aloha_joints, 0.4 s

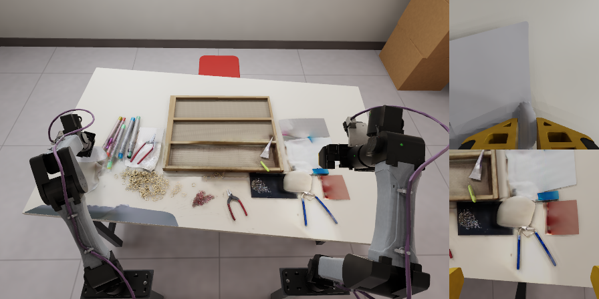R joints -13 78 97 -84 -7 -10, 273 -355 303, 45 2 -89, -2 -100 -3, 93. L joints 23 134 97 -18 -5 -56, 520 544 17, 49 30 -82, 87 -23 43, 9. Camera -109 -2 932, 55 -3 -83, -1 -100 2
[0.400, 2.335, 1.689, -0.320, -0.086, -0.986, 0.10, -0.236, 1.355, 1.690, -1.460, -0.121, -0.177, 1.00]

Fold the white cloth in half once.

[0.405, 2.292, 1.669, -0.198, -0.063, -0.991, 0.06, -0.236, 1.355, 1.690, -1.460, -0.121, -0.177, 1.00]
